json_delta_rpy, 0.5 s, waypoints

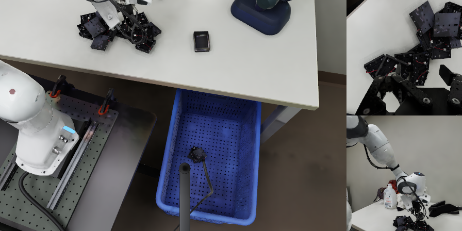R 440 -106 112, 17 24 -95, 53 80 30, 78. Camera -152 -481 831, 37 12 -92, 30 -95 0

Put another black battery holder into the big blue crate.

{"arm": {"position": {"x": -29.0, "y": 128.1, "z": -0.4}, "rotation": {"roll": 2.1, "pitch": -0.8, "yaw": 1.9}}}
